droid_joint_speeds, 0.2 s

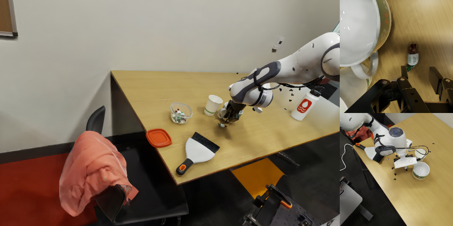R joints -19 43 -14 -107 19 161 -92, 562 -376 69, 14 -15 -98, -70 69 -21, 37. Camera 295 649 666, 43 -70 -56, -70 -66 28

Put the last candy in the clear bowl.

[-0.01, 0.02, 0.01, 0.01, 0.01, 0.00, 0.00, 0.58]
